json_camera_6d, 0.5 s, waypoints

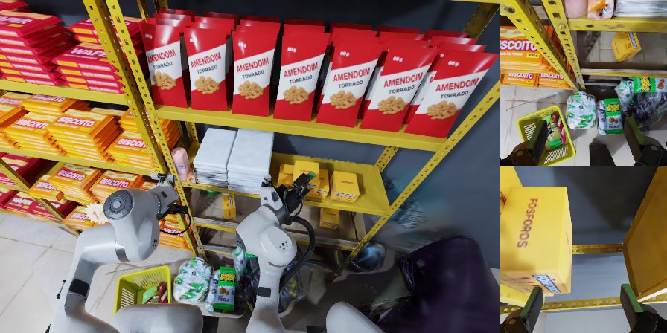R 222 54 813, 73 -49 47, 3 -66 -75, 91. L -295 160 838, 1 21 98, 100 8 -3, 90. Camera 1146, 3 -66 -75
{"right": {"position": [0.222, 0.054, 0.813], "rotation": [-0.678, -0.561, 0.475, 0.026, -0.665, -0.747], "gripper": 0.091}, "left": {"position": [-0.295, 0.160, 0.838], "rotation": [0.089, -0.973, 0.213, 0.996, 0.085, -0.030], "gripper": 0.090}}

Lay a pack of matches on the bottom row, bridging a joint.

{"right": {"position": [0.227, 0.031, 0.836], "rotation": [-0.679, -0.559, 0.476, 0.028, -0.667, -0.745], "gripper": 0.090}, "left": {"position": [-0.295, 0.161, 0.838], "rotation": [0.089, -0.973, 0.213, 0.996, 0.085, -0.030], "gripper": 0.090}}
